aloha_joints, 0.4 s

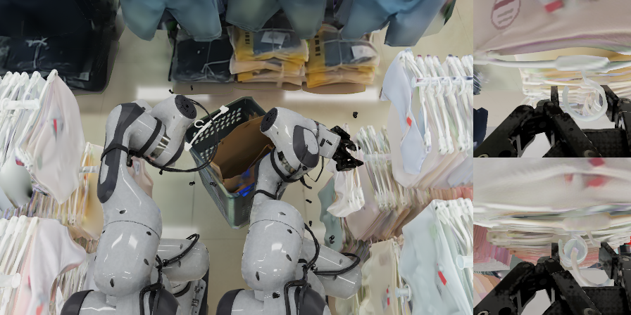R joints -25 -52 29 -160 -34 116 94, 314 -345 972, 5 -79 -60, 100 7 0, 46. L joints -1 -49 -1 -155 45 102 -105, 295 364 984, 0 70 -72, -100 0 0, 47. Camera -256 -22 1996, 48 3 -88, 3 -100 -1
[-0.009, -0.848, -0.019, -2.714, 0.778, 1.775, -1.831, 0.54, -0.439, -0.909, 0.506, -2.796, -0.586, 2.028, 1.639, 0.52]

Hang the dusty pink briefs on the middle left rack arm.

[0.035, -0.975, 0.011, -2.801, 0.792, 1.743, -1.809, 0.08, -0.438, -0.916, 0.504, -2.802, -0.587, 2.029, 1.639, 0.06]
